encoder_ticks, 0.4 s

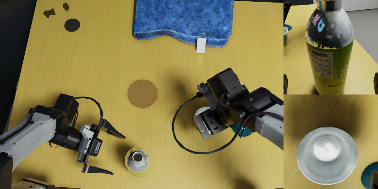R joints 31 86 59 -53 0 0, 247 -161 90, 16 9 -98, 52 -86 0, 98. L joints -12 85 32 -50 75 103, 130 117 114, -25 -94 -24, -97 26 1, 98. Camera 30 49 845, 35 0 -94, 4 -100 1
2404,3022,2716,1447,2050,2047,98,1914,3014,2416,1475,2907,3218,98

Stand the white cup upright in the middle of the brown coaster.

2405,3077,2657,1560,2053,2047,98,1777,2891,2289,2067,2871,2627,98
